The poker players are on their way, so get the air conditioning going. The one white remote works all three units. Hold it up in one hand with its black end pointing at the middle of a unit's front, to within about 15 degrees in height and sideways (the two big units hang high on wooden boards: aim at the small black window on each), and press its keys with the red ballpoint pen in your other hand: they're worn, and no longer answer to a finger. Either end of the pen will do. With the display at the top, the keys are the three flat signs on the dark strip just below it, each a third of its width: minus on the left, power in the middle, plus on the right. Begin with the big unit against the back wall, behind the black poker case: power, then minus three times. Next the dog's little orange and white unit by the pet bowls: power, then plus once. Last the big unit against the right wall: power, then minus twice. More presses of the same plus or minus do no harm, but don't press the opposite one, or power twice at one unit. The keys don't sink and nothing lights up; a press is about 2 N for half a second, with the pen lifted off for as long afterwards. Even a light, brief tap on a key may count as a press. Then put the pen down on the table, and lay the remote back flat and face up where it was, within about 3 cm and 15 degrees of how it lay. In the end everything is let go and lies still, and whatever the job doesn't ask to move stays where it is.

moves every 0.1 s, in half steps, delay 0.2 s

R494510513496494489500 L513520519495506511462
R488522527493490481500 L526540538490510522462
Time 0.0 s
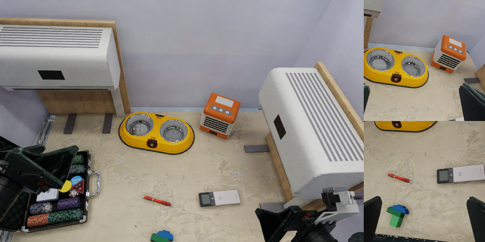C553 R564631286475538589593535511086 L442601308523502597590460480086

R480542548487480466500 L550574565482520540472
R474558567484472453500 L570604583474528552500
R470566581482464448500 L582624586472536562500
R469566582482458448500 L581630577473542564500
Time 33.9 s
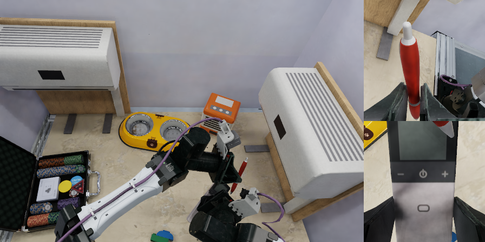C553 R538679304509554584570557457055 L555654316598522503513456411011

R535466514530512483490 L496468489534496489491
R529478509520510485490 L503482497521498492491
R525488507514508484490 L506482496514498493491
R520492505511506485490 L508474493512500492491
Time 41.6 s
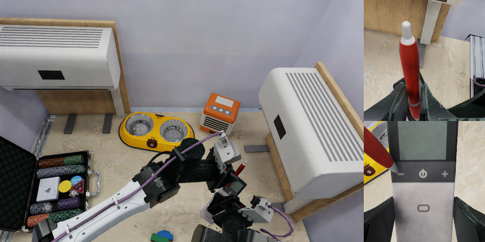C553 R547673305522535591576552462055 L550648315596520518521485403011

L515478472491516485491
L515480472491516487491
L512482473494516489491
L511486476495514491491
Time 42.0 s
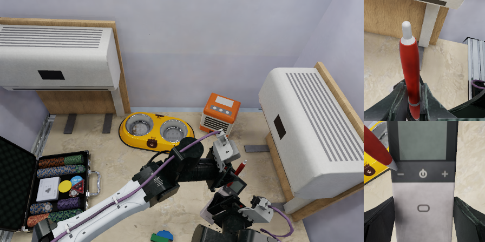C553 R547673305522535591576552462055 L551647315597518517520483403011

L507494484497510497491
L505500489
L502504495
L501506498
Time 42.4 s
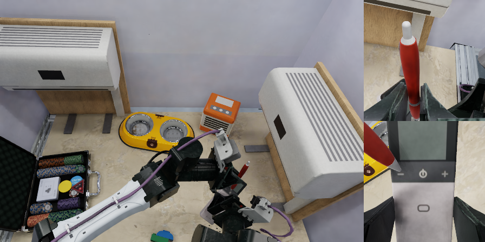C553 R547673305522535591577552462055 L552645312598514511513480403011

L502506501
L502506501
L502506501
L502504501
hold
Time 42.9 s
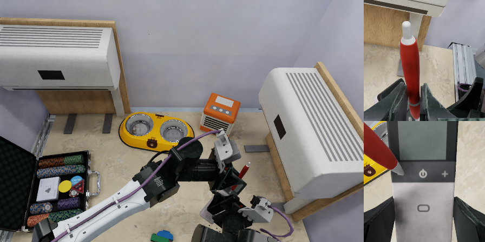C553 R547673305522534591576552462055 L552645312599514510512480403011

hold
L497496501
L498492504
L498490504
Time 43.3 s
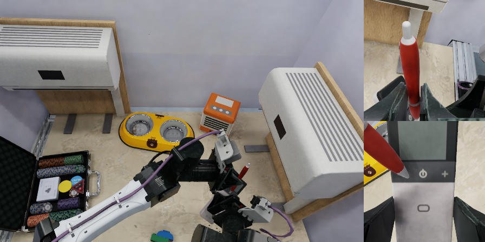C553 R547673305522534591576552462055 L552646312598515510513479403011

L499490502
L499494502
hold
hold
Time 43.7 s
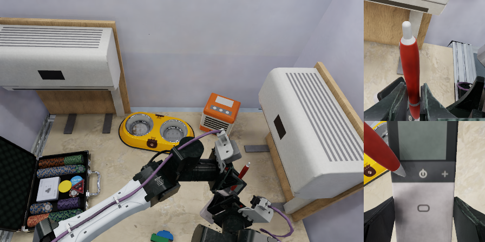C553 R547673305522534591576552462055 L552645312598515510513479403011

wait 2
L506468501511502485491
L514434504520504472491
R497508501490498493490 L507450508519502478491
R495516502478494486490 L499476513515500487491
R493530501463486476490 L479518528507496503491
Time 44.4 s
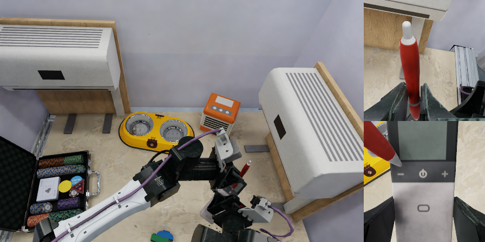C553 R547673305522534591577552462055 L553642312599510511512482402011

R488546501448480470490 L464548545502492514491
R487562499439470465490 L445572567499486522491
R483570494436462462490 L432586581496482527491
R483574494435452464490 L428598581495482531491
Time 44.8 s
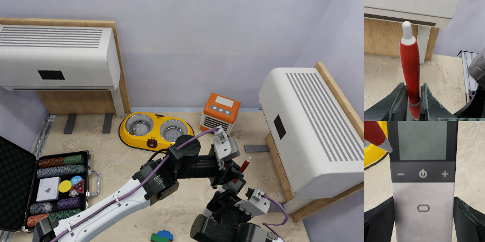C553 R548676307526545586584533458055 L551643318598510514515488402011

R481576493435448464490 L425602578494482532491
R485576493438444467490 L426606570493482534491
R485580493438440467490 L426616565490484535491
R488582492439434470490 L428624557487486538491
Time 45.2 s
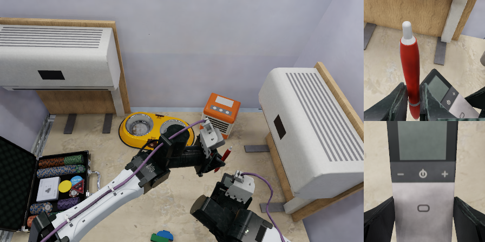C553 R549684308525562574594503466055 L540653331595522524527490404011

R493584492440432473490 L428632551484488539491
R494584493442426478490 L430640538483488543491
R494580493445424481490 L428642527481490542491
R493574497449420487490 L428638513480492544491
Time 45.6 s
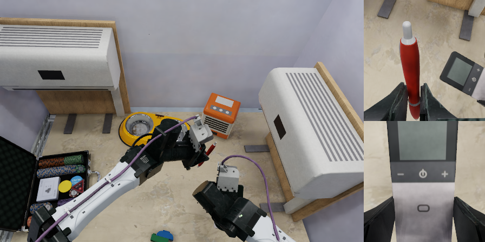C553 R551692309522574563598481488055 L532664339589534529534492406011

R490568498451418491490 L425634505480494544491
R489564499455414497490 L422630497477496545491
R488560501458412501490 L420632488477498546491
R488558503461410504490 L417630480475498550491
